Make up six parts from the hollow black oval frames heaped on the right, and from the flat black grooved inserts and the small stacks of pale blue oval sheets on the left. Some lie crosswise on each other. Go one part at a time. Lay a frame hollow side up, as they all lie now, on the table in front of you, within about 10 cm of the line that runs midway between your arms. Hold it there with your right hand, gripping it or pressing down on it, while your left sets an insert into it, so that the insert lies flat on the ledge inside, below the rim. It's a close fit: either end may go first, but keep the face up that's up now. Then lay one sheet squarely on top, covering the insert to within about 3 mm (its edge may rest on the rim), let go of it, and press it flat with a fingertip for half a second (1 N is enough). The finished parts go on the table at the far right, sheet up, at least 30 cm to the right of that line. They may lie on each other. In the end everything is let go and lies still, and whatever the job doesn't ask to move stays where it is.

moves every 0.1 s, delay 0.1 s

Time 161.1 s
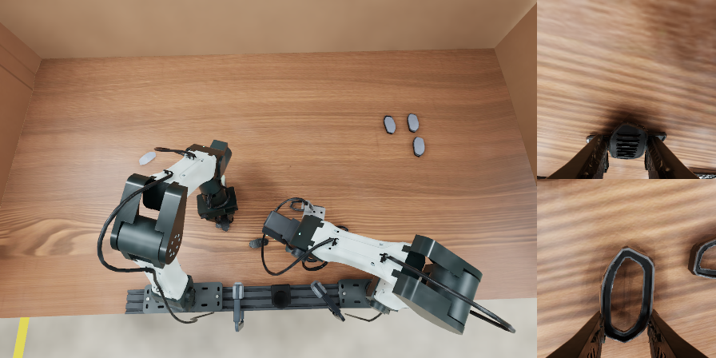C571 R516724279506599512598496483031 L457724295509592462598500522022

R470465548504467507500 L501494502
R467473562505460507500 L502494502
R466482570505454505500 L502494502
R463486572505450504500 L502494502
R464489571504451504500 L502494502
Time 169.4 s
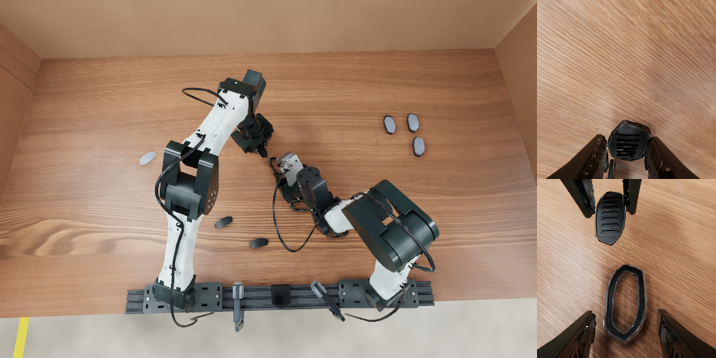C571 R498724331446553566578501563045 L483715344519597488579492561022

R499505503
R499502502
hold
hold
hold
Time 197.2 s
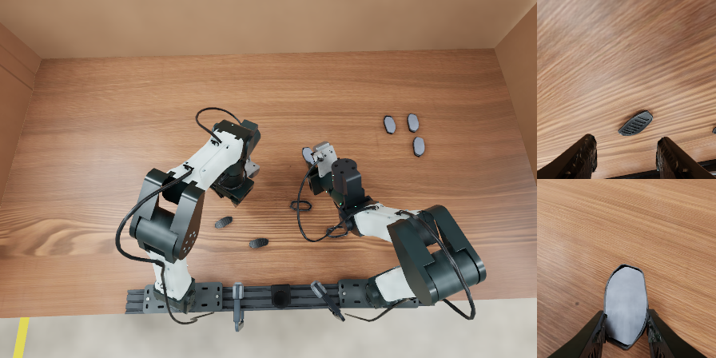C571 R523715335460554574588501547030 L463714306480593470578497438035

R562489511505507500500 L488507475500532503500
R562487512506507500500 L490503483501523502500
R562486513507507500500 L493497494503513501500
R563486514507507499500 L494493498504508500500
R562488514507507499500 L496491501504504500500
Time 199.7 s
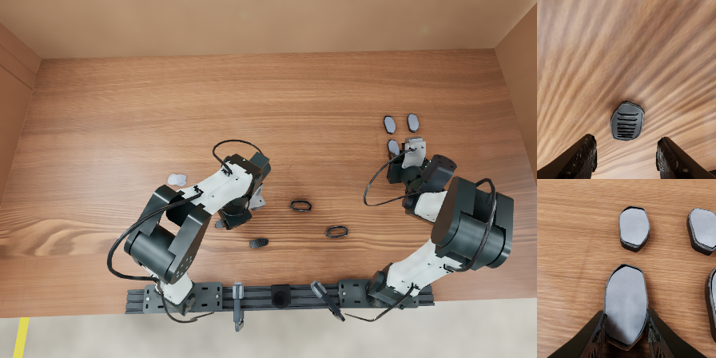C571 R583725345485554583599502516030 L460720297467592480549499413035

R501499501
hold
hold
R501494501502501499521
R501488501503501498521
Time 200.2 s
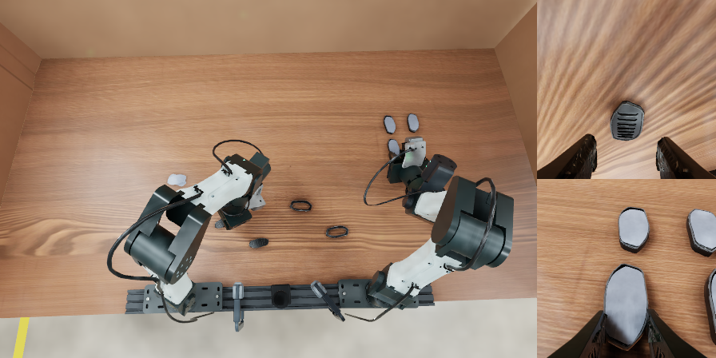C571 R583725345485554583599502516034 L460720297467592480549499413035

R502480502506501497511
R502471502508501496500
R500458499511499494500
R498449496513498493500
R487456487510491491500
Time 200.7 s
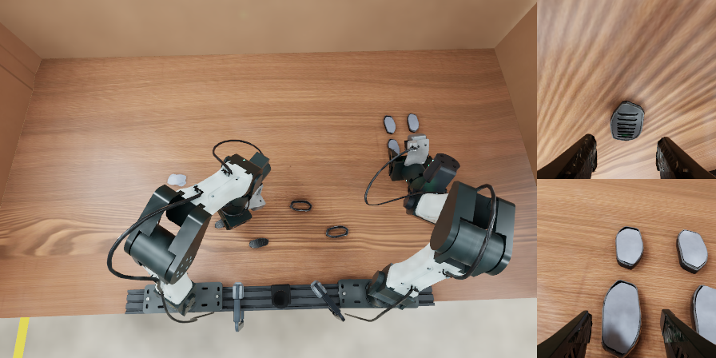C571 R584718346487549586599498516050 L460720297467592480549499413035

R476467479505484491500
R469484470497475491500
R468492465492469490500
R469493465491465489500
R471485472496462487500
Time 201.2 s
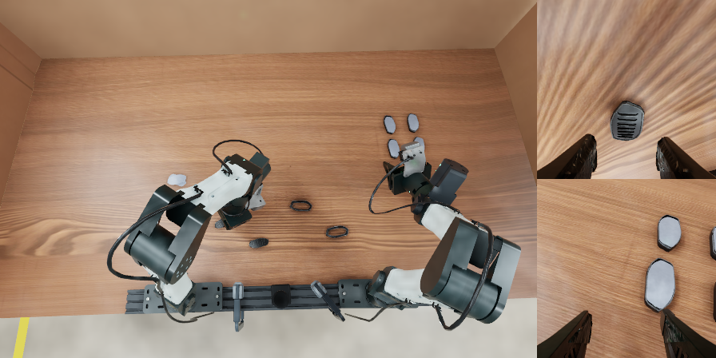C571 R576716332471561574593499538050 L460720297467592480549499413035

R473480475500461485495
R473482473500461485495
R473483472500460485500
R473484473501460485500
R472487473502460483500
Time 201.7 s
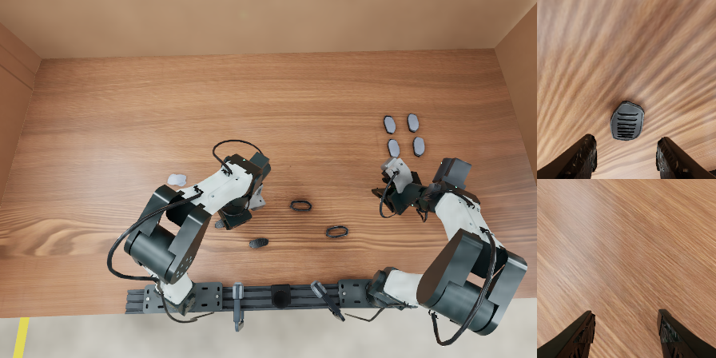C571 R564716314448576539566507574046 L460720297467592480549499413035

R472490471502461482500
R474492470502462481500
R475493470502463481500
R475498470502463482500
R474502469502464483500
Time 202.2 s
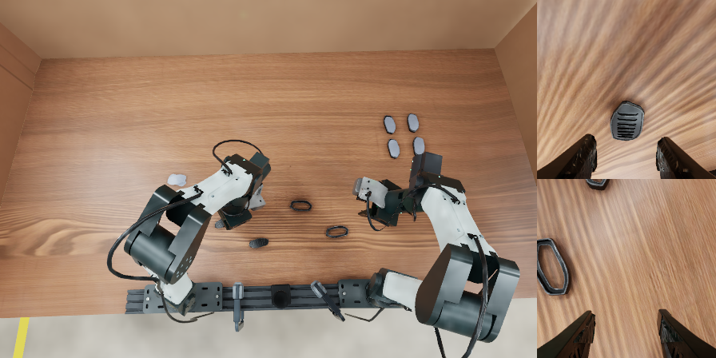C571 R552715298451587506523506597046 L460720297467592480549499413035

R478508472502468486500
R482513473502473488500
R488517477501480491500
R492517484501486494500
R496510491502492496500
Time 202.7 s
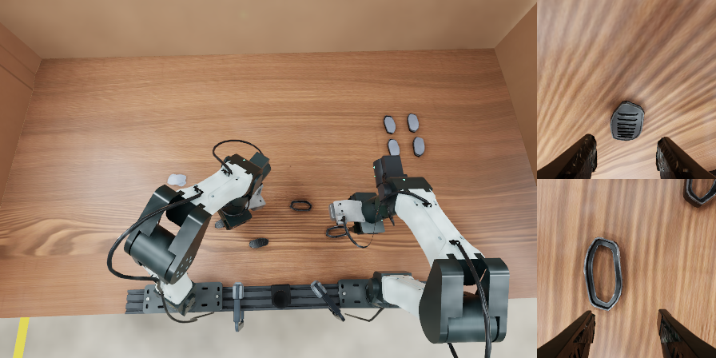C571 R545719289465593491486505599046 L460720297467592480549499413035

R497506491500495498500
R498504492500496499500
R498503493500497499500
R497503493500497499500
R497502493
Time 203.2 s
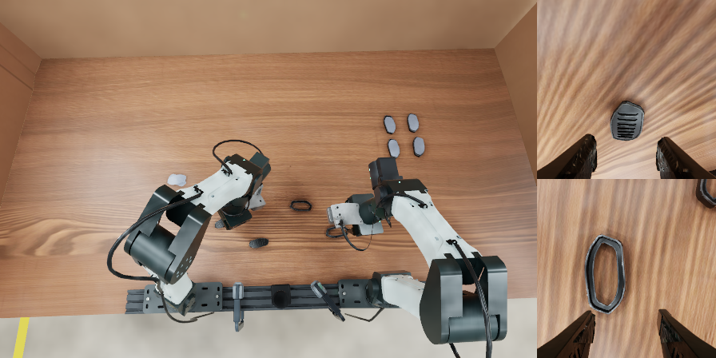C571 R545721289468594490482504598046 L460720297467592480549499413035

R498501495
R499499498
hold
hold
hold
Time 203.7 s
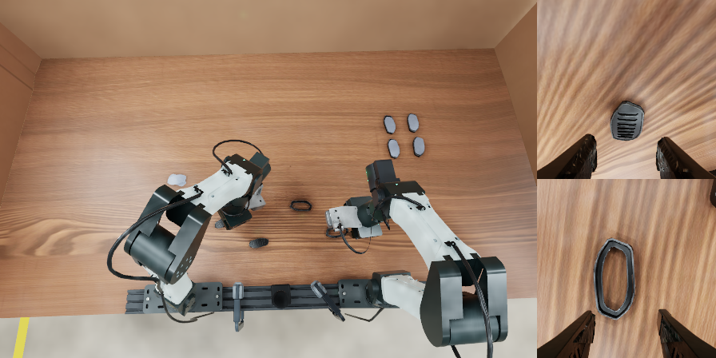C571 R544722287469594489480505598046 L460720297467592481549499413035

hold
hold
hold
R499501495499498500500 L498504500500499500511
R498502491499496500500 L497508499500499500511
R497506492500496500500 L496510499499500500505
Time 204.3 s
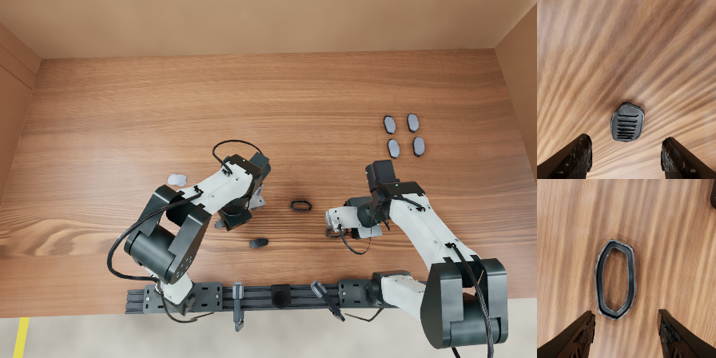C571 R544722287469594489479504598046 L460721297467593481549500413043

R496508496500496500500 L496511498
R496510498500497500500 L497510498
R496512499 L497509498
R498512497 L497508498
R500510496497499500500 L497507498
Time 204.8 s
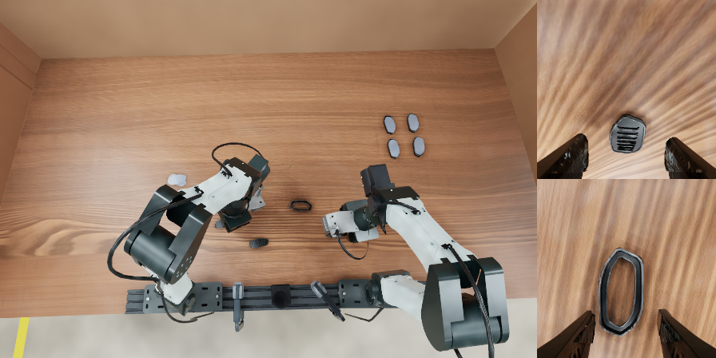C571 R542725286469595490475502597046 L460723297468593483549500413045

R500507497 L496507497497499501500
R500505498 L496507497497499501500
R500504498 L496506497497499501500
R500503498 L498505498
R500503499 L499503499
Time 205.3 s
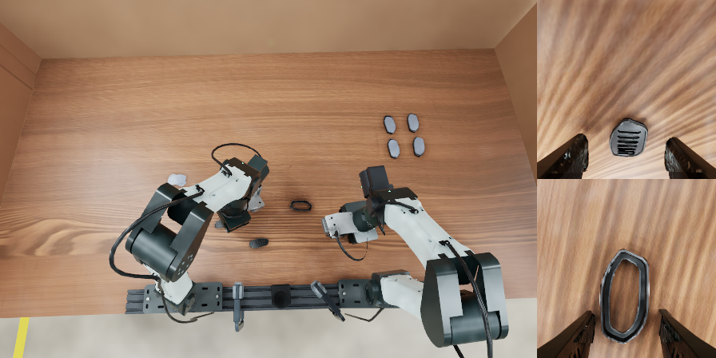C571 R542726285469595489475503597046 L459724297468593481549499413045

R500502499
hold
hold
hold
R500501500500500500480 L500500500500500500472
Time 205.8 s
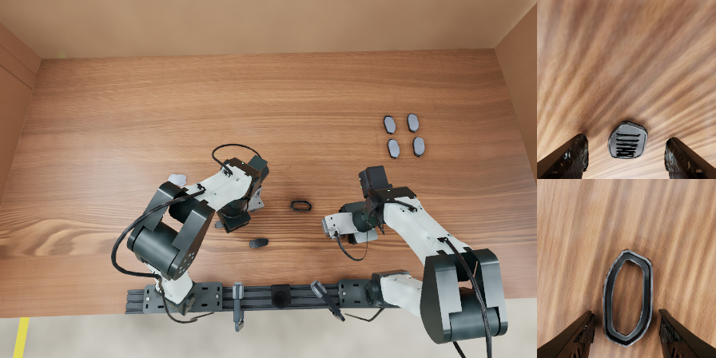C571 R542727285470594488474504597046 L459724297467592480549499413045

R500500500500500500480 L500500500500500500472
R500500499499500500491 L501500500500500500487
R500500499499500500495
R500500500500500500495
R500500500500500500495
R500500500500500500505 L500500500500500500506
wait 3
R500487502499503500500 L500497500
R500474504498506500500 L500493500
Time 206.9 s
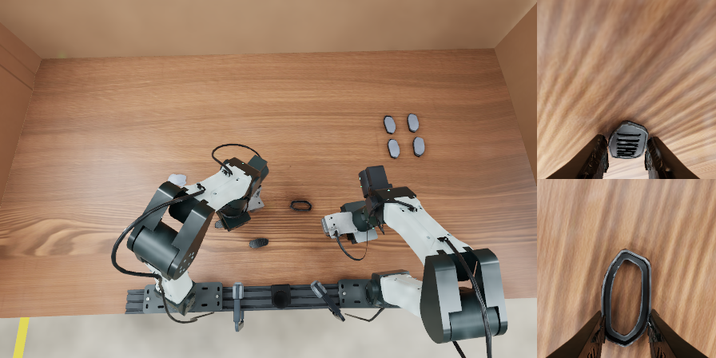C571 R542727284469594487474505596031 L459724297467592480549499413022

R493468516499516500500 L501493501
R485466532503525499500 L501494502
R471472543503535499500 L501494502
R460477551503542499500 L502494502
R453483559503548500500 L502486503
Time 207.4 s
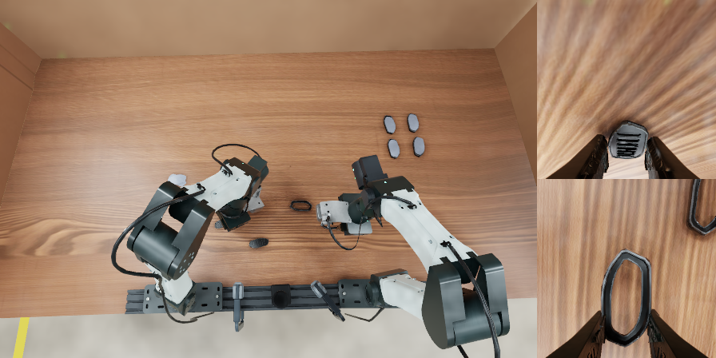C571 R536718291469595491493507600031 L459724296467592480549499413022

R453487560502552502500 L502479503
R453488561501554503500 L500480507504497497500
R453487562502555504500 L497482509506494496500
R451489561502551504500 L488484509505486496500
R450491558502548504500 L482485507503480496500
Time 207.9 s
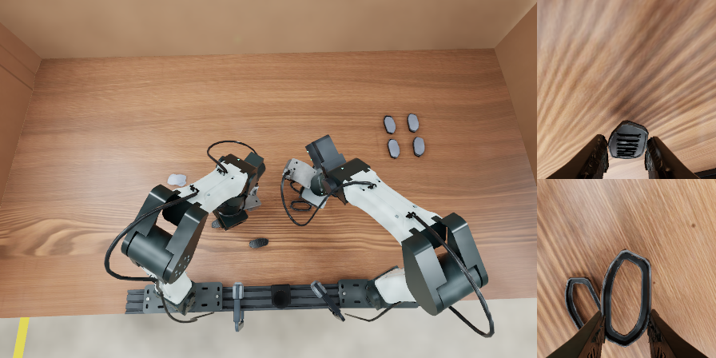C571 R513717314469594513546503589031 L457720296468592478553498415022

R456497550502538503500 L479486508503474496500
R462502544502530502500 L480485510503472496500
R474505534502520502500 L487484516505471496500
R481506528503513501500 L493483524506470496500
R489503519503508501500 L503485529506470496500
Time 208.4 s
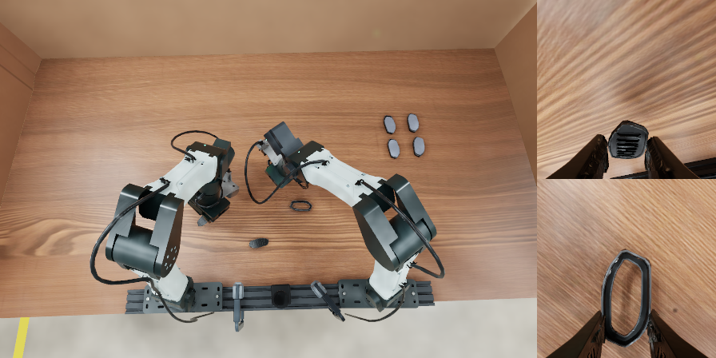C571 R497722329475595521574505567031 L446716299479593469578497437022

R492500515503506501500 L509489530505470496500
R493497512503504501500 L514494527503470497500
R493496512503503501500 L516494525502469497500
R493496512504503501500 L518494526503468497500
R494495511504502501500 L519495526503468497500
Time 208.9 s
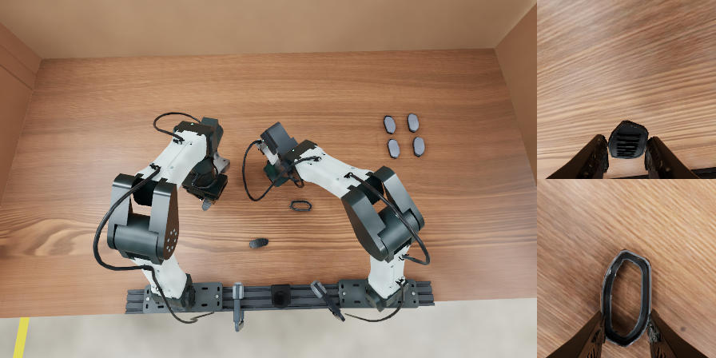C571 R496726330477595520577505564031 L448713309494595470595496468022

R494494510504502500515 L520495525503468498500
R495494509503502500515 L520495525502468498500
R494478511507502503509 L520495525502468498500
R494462512510502505500 L520495525503468498500
R495462511515502510500 L520495525503467498500
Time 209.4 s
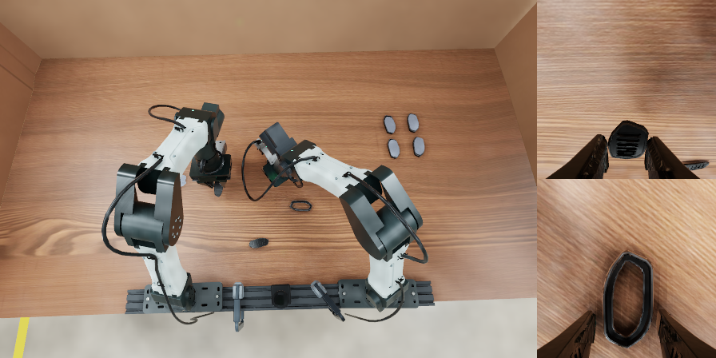C571 R496726330477595520577505564045 L454713318506596473600495504022

R497463509521502514500 L521495526503467499500
R503476500523502516500 L522496528503468499500
R509491492521501516500 L522497528503468499500
R511497489521501516500 L523497527504470499500
R512495490521501516500 L524497526504472499500
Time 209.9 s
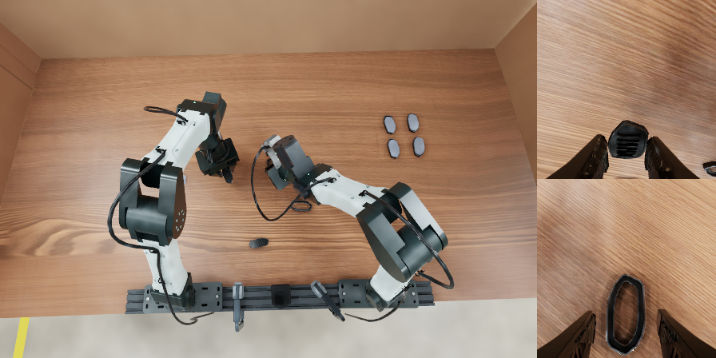C571 R494721333458578547576502565045 L460712327515597482591493541022

R511490493520501515500 L526496526503477499500
R509487494518501514500 L526497527502482499500
R506491497513501510500 L528498528502488499500
R506500498507501506500 L530498529501492499500
R506506499502501503500 L532498526500495499500
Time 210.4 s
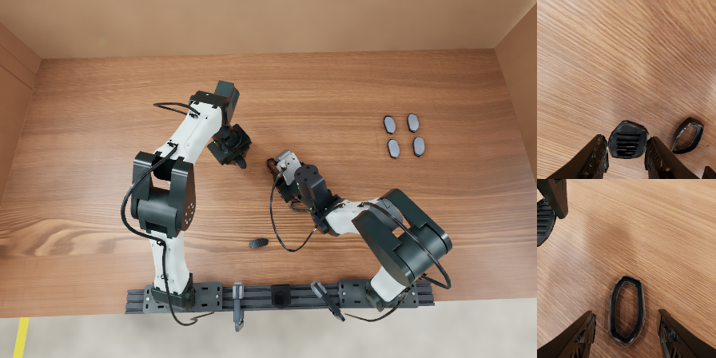C571 R496719330445552565576500565045 L469712337518598490580491559022

R505504500 L533499523500497499500
R504498502 L531505517
R503496503 L528509512499499500500
R503496503 L519507505
R503496503 L511502502
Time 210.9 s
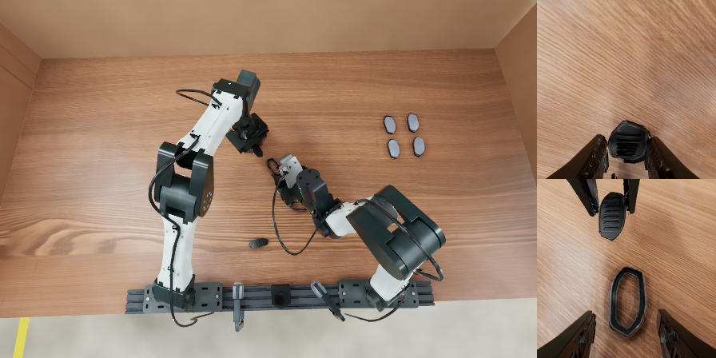C571 R497721329444552565576500565045 L480715345518598490579491560021

R502497502 L506497501
R501497502 L504496502
R500497501 L504496502
R500497501 L504497501
R500497501 L504498501
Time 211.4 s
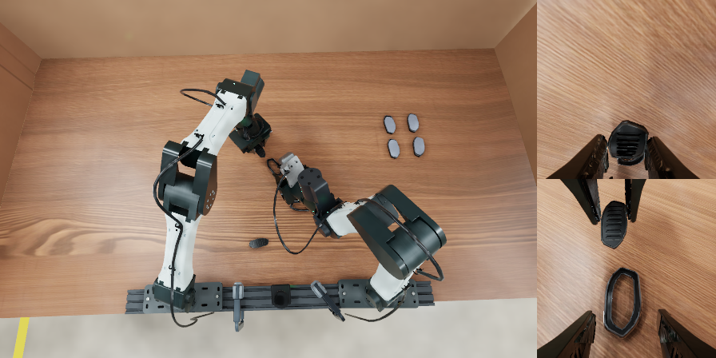C571 R497721330445551566577501564045 L481715345518598490579492561022

R500497501 L503500500
R500497501 L502500500
R499498500
R499498500
R499498500
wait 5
